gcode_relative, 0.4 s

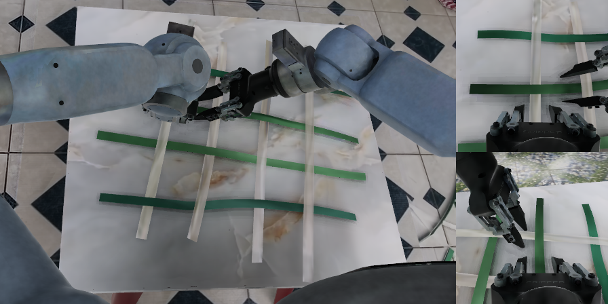R 574 42 15, 11 71 -70, 99 -15 0, 40. L 553 98 14, 35 -9 -93, -23 -97 1, 40. Camera -2 207 862, 48 -21 -85, -10 -98 19

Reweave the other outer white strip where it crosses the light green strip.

T1 G91 G1 X-13.8 Y-18.5 Z38.2 A-2.3 B2.5 C-10.9 S40.4
T2 G91 G1 X-5.9 Y-12.1 Z35.2 A-1.2 B-1.1 C-8.2 S40.1
